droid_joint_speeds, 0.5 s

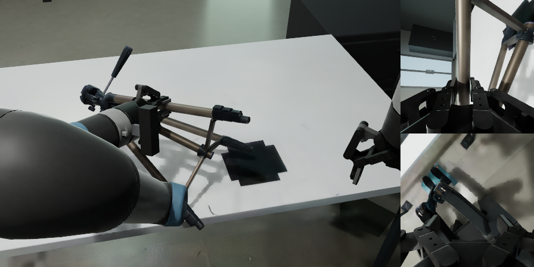R joints -204 -117 115 -89 -89 19, 331 -246 314, 2 1 -100, -67 -74 -2, 85. L joints -199 -55 107 -213 -111 86, 712 54 229, 72 -62 -30, -35 5 -94, 19. Camera -65 107 804, 75 -13 -64, -17 -99 0

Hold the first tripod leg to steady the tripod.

[0.00, 0.00, 0.00, 0.00, 0.00, 0.00, 0.00, 0.03, -0.11, -0.02, 0.15, -0.05, 0.45, 1.00]
